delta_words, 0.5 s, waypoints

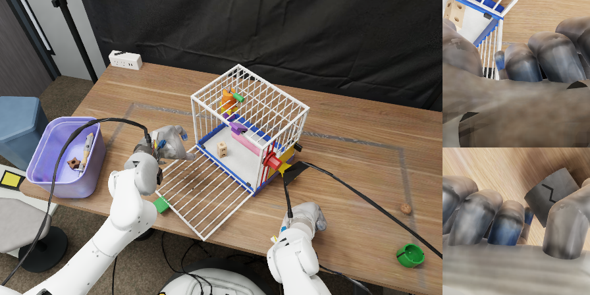R 233 845 316, 40 90 -15, -40 2 -92, 70, tips -54 -130 219, -60 -219 220, -19 -163 137, 1 -168 131, 22 -172 125. L -103 728 536, 42 89 19, -42 1 91, 58, tips -48 130 216, -50 208 218, -11 152 137, 10 155 132, 31 158 127. Camera 880, 0 80 60, 100 0 0

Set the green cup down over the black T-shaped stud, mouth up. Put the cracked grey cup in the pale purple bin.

R left 21 up 43 tipaway 0 open 3i500501500 L right 51 down 12 near 52 cw 6 open 2t500500500i500499500r500500500
